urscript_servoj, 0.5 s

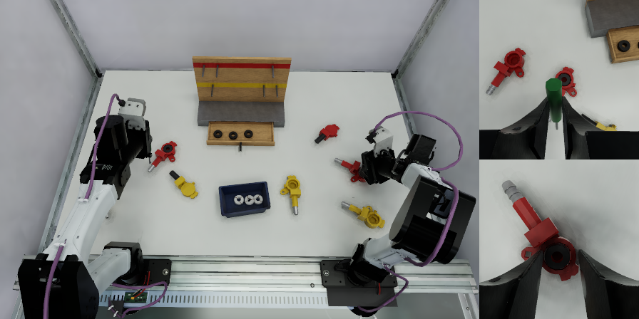R joints -27 85 38 -12 -35 -44, 307 -376 40, 65 31 -70, 45 -89 2, 41. L joints -2 58 39 -9 6 3, 330 278 175, 88 -13 -47, -15 -99 -1, 15. Camera -174 16 938, 50 0 -87, 1 -100 0
servoj([-0.4740, 1.4791, 0.6710, -0.2114, -0.6143, -0.7719]) # right
rq_move(141) # right
servoj([-0.0343, 1.0089, 0.6843, -0.1535, 0.1024, 0.0577]) # left
rq_move(214) # left

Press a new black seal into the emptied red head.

servoj([-0.4439, 1.4450, 0.8033, -0.4713, -0.5613, -0.8272]) # right
rq_move(150) # right
rq_move(255) # left
